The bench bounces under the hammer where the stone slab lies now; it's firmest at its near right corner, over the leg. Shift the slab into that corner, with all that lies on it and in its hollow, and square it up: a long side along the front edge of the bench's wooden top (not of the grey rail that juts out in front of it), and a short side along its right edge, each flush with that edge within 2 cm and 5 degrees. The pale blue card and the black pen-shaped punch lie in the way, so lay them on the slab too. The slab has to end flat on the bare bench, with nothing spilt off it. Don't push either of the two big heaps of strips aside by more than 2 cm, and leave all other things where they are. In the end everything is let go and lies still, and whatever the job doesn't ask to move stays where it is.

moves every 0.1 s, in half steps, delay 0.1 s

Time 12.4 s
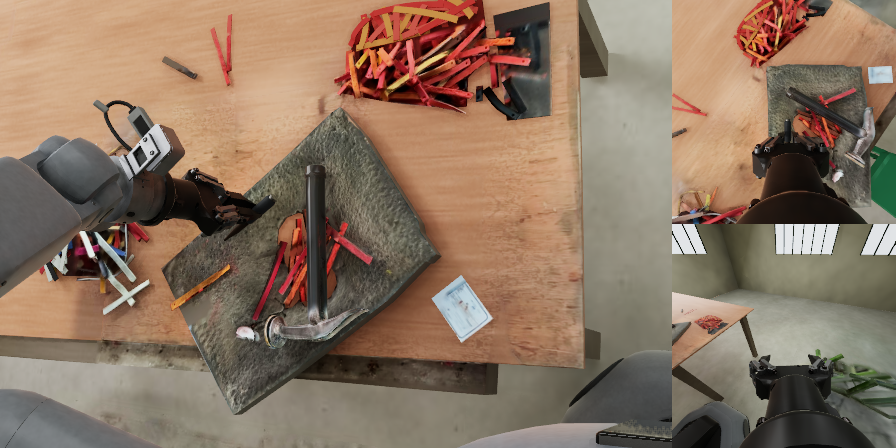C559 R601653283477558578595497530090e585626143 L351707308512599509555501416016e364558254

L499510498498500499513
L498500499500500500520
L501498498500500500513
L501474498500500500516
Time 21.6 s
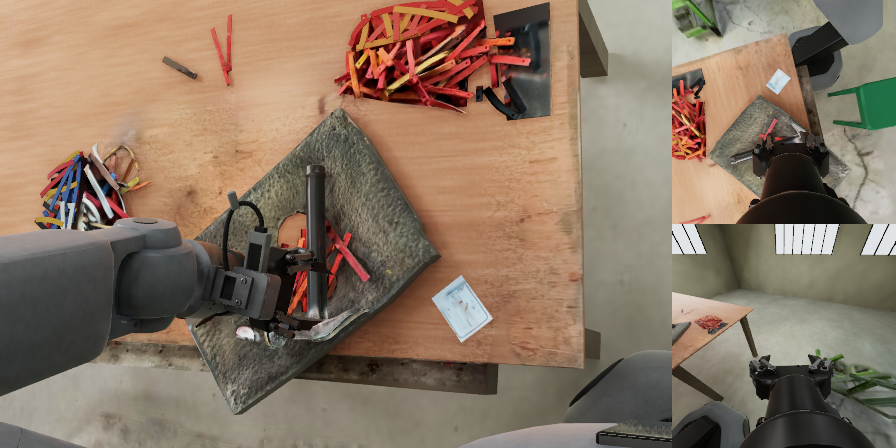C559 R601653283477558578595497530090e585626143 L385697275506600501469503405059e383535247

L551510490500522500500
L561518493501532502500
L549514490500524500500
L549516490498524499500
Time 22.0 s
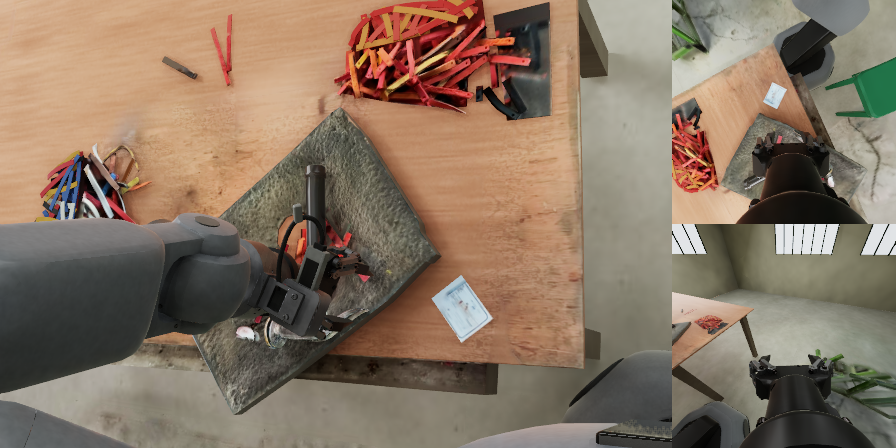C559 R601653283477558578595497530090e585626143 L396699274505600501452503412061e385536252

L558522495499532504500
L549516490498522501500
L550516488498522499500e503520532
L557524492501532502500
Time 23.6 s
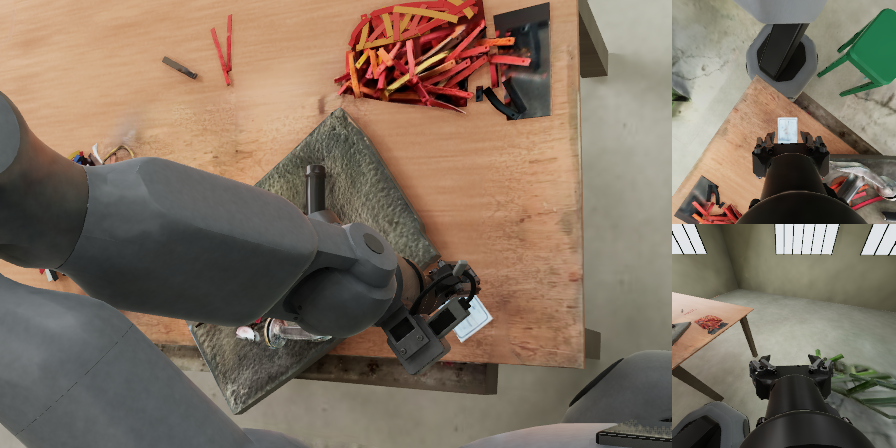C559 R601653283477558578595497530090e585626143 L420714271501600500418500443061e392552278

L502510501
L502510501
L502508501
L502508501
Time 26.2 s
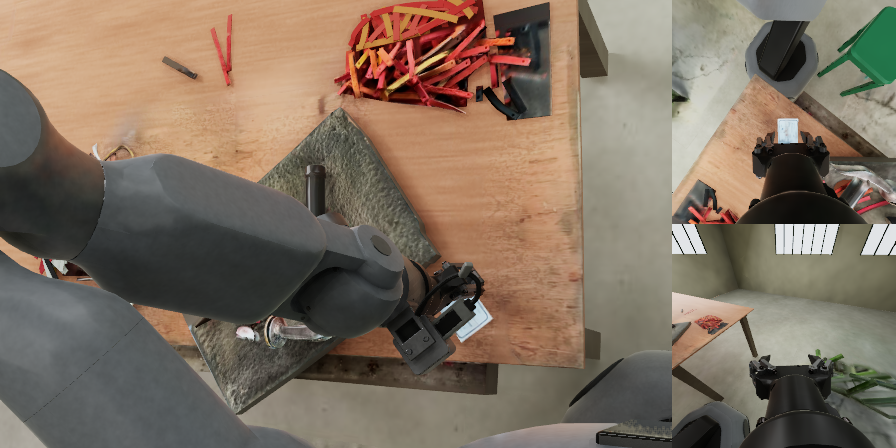C559 R601653283477558578595497530090e585626143 L421716271501600500418500443061e392555280

hold
L499500498500502500482
L499500498500502500482
L501500498500500500487
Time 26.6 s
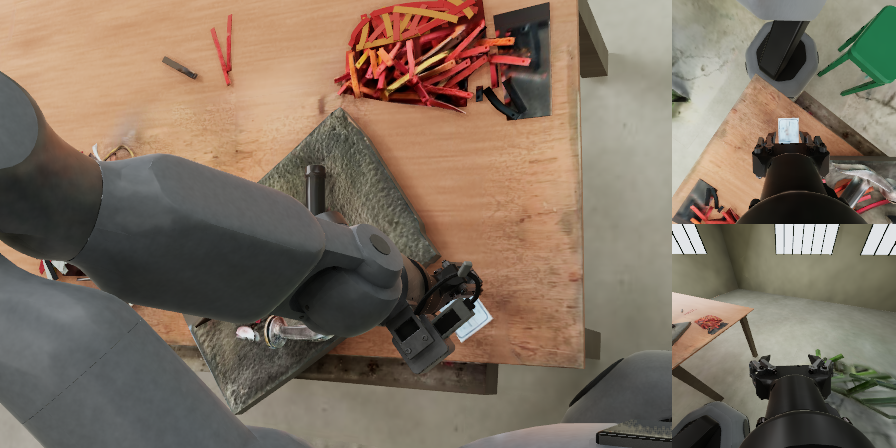C559 R601653283477558578595497530090e585626143 L421716272501600500418501443052e392555280

hold
hold
L501500496
L501500496500500500506
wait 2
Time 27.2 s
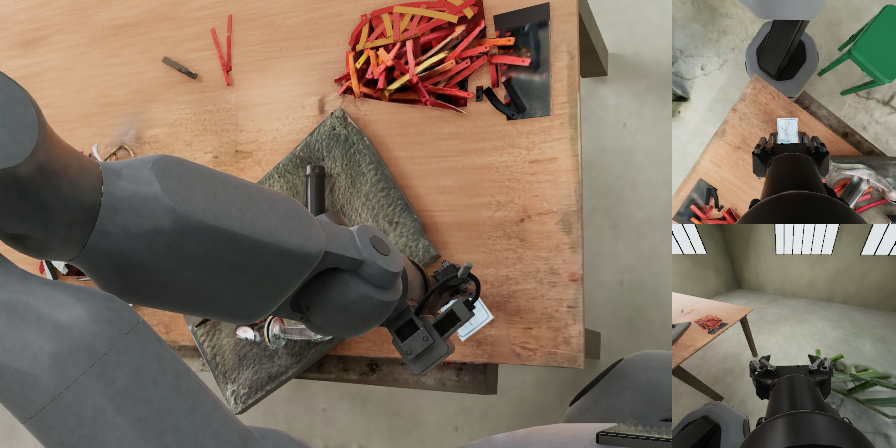C559 R601653283477558578595497530090e585626143 L420716272500600500418501443048e392554280

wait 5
L500480500500496500500
L500460500500490500500
L498454506500476500500
L498458508500466500500
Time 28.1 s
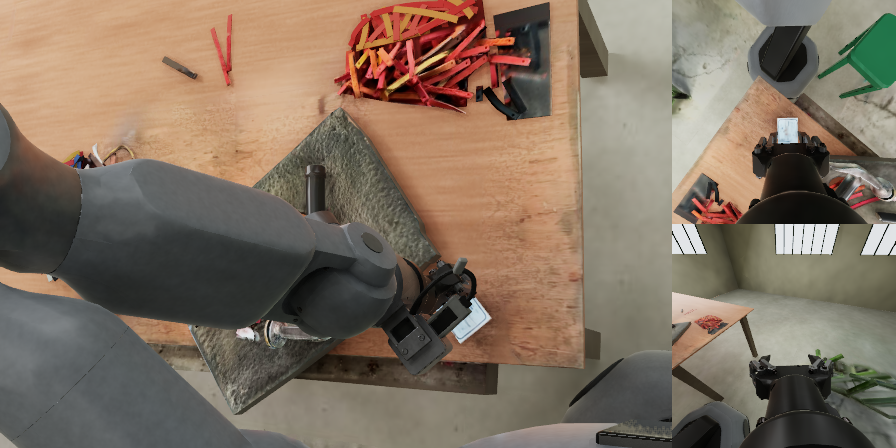C559 R601653283477558578595497530090e585626143 L421711271500600499422500438048e391550276

L492468519502464499500
L486476527502464499500
L476486539502464501500
L472494550502464501500
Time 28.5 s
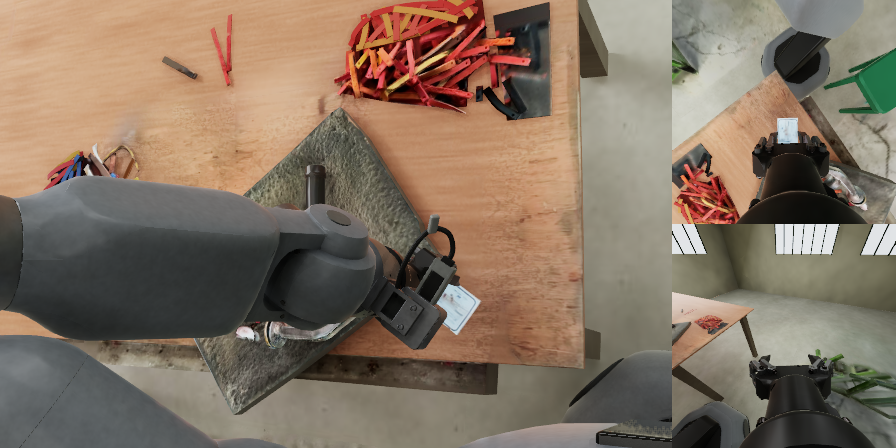C559 R601653283477558578595497530090e585626143 L419706273501600499438500421048e385546267

L470498551502464501500
L468498551502464501500
L468498551502464501500
L468498551502464501500
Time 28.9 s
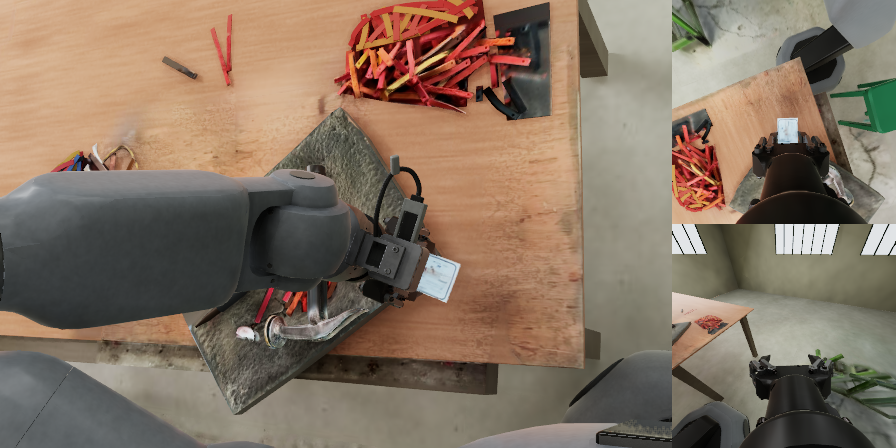C559 R601653283477558578595497530090e585626143 L413705282501600499464500407048e380547263

L468498549502462501500
L468498549502462501500
L468498549502464501500
L468498549502464501500
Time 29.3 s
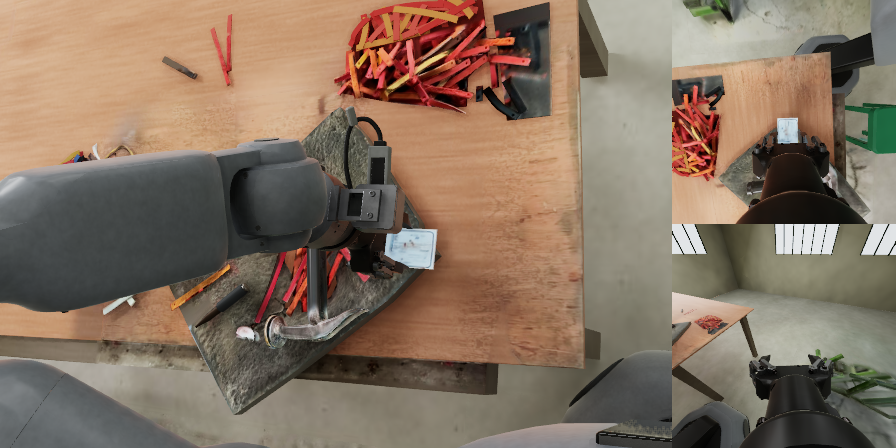C559 R601653283477558578595497530090e585626143 L408705290501600499488499401048e376549262

L467498546502464501500
L466500544502464501500
L464500541502464501500
L464500541500464500500
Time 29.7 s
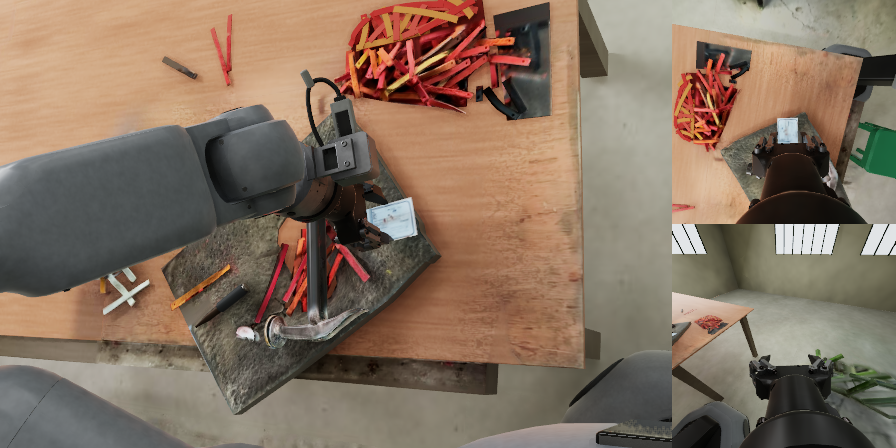C559 R601653283477558578595497530090e585626143 L401705299500600500518500402048e372552260

L464500541500464500500e507500511
L462500543502462501500e516496517
L462504536501464502500
L463510531499466502500
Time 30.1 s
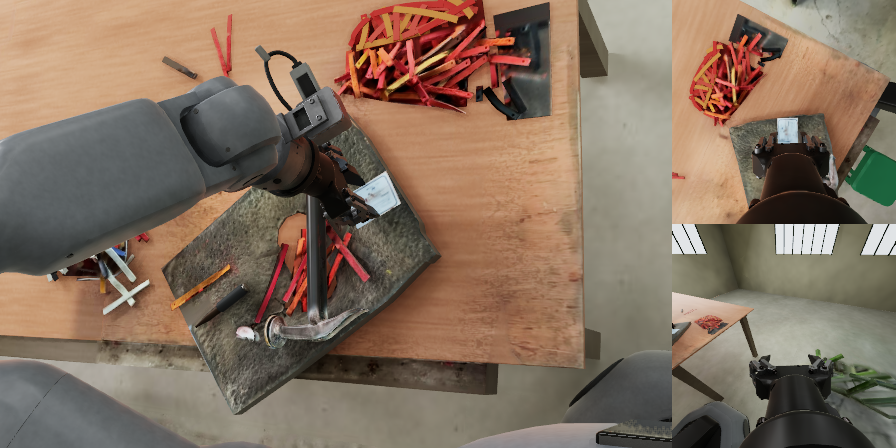C559 R601653283477558578595497530090e585626143 L395705306501600500541500409048e373553262

L478524523500480500500
L487534517e526510539
L494524505500500500514e535496536
L489508501499502502510
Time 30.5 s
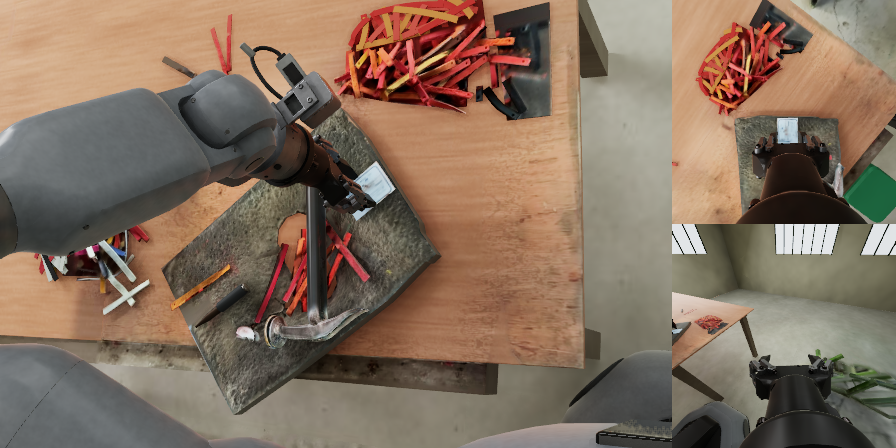C559 R601653283477558578595497530090e585626143 L391709311501600501555500416048e373557266

L496500501500500500513
L498498499500500500507
L498476499500500500509e521474498
L498456501500500500506e529456488
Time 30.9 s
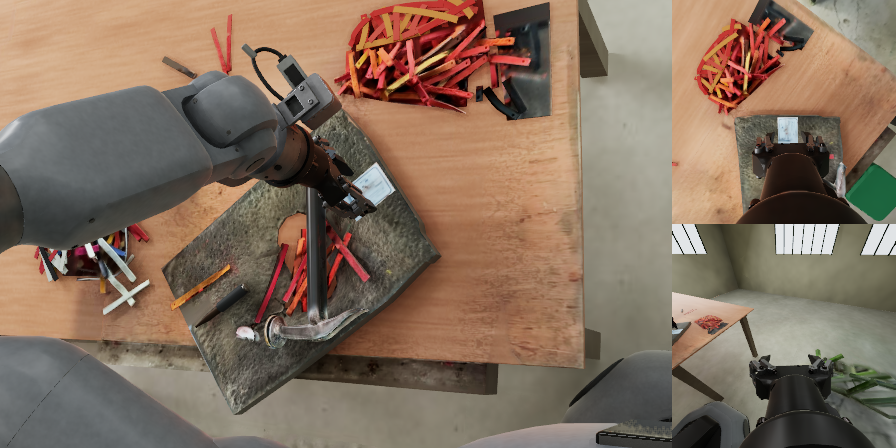C559 R601653283477558578595497530090e585626143 L390710310501600500554500416064e376555268

L489442522
L483438537
L484460533
L490484518
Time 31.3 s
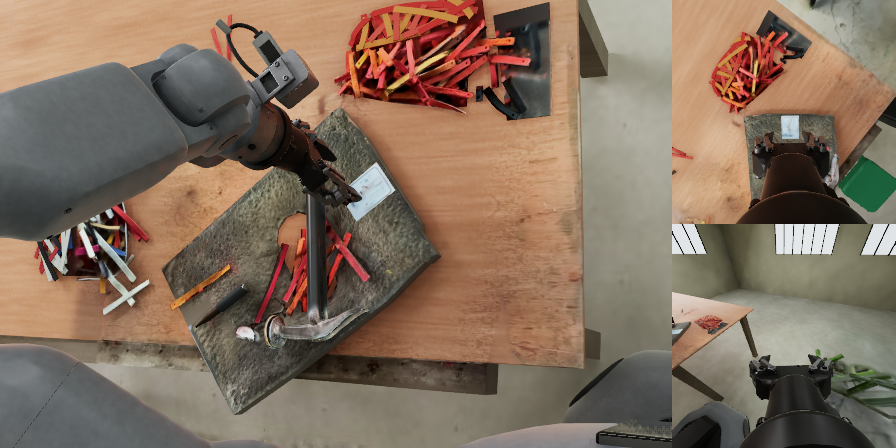C559 R601653283477558578595497530090e585626143 L389699314501600500554499416068e380548265

hold
hold
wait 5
L485506521497500497460
L471510539491500495460
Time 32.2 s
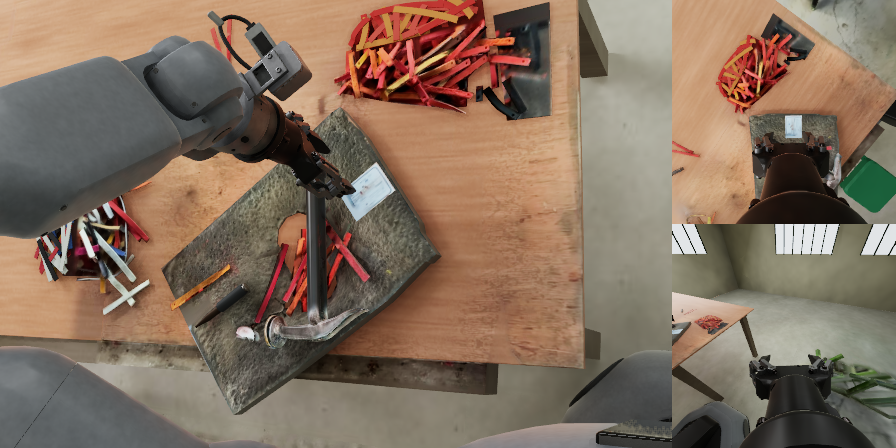C559 R601653283477558578595497530090e585626143 L388698315501600499554499416063e381548266

L460514557487498494460
L458514562488498492462
L466512550493500496474
L466512548493500496490
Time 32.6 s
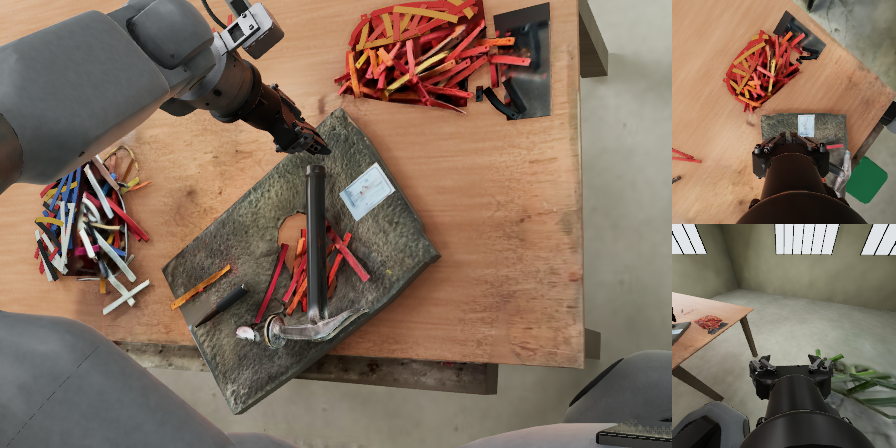C559 R601653283477558578595497530090e585626143 L382700323506599491554489417011e382555273

L465514554488500492500
L467512546493500496500
L466520548493500496500
L468528551486500492500
